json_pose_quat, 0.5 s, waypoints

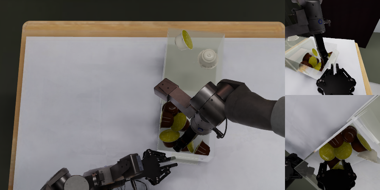R 327 -112 34, -15 15 -98, 66 -72 -21, 51. L 266 -73 74, 26 -93 -26, -96 -27 0, 9. Camera 98 4 1235, 29 0 -96, 0 -100 0
{"right": {"position": [0.327, -0.112, 0.034], "rotation": [0.098, -0.927, -0.360, 0.041], "gripper": 0.051}, "left": {"position": [0.266, -0.073, 0.074], "rotation": [0.366, 0.632, -0.482, 0.484], "gripper": 0.009}}

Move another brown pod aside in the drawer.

{"right": {"position": [0.326, -0.114, 0.034], "rotation": [0.102, -0.927, -0.358, 0.041], "gripper": 0.063}, "left": {"rotation": [0.369, 0.632, -0.482, 0.482], "gripper": 0.000}}
